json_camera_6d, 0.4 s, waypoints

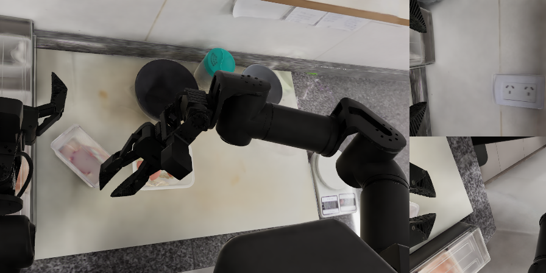R -198 108 731, -72 64 28, -68 -55 -48, 26. L -338 -142 672, -8 -86 50, 92 13 38, 95. Camera 894, 41 -27 -87
{"right": {"position": [-0.198, 0.108, 0.731], "rotation": [0.154, 0.534, -0.832, -0.679, -0.554, -0.481], "gripper": 0.026}, "left": {"position": [-0.338, -0.142, 0.672], "rotation": [0.388, -0.490, -0.780, 0.918, 0.129, 0.376], "gripper": 0.095}}

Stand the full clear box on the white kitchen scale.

{"right": {"position": [-0.134, 0.101, 0.782], "rotation": [0.240, 0.816, -0.525, -0.664, -0.256, -0.703], "gripper": 0.026}, "left": {"position": [-0.338, -0.142, 0.672], "rotation": [0.388, -0.490, -0.780, 0.918, 0.129, 0.376], "gripper": 0.095}}
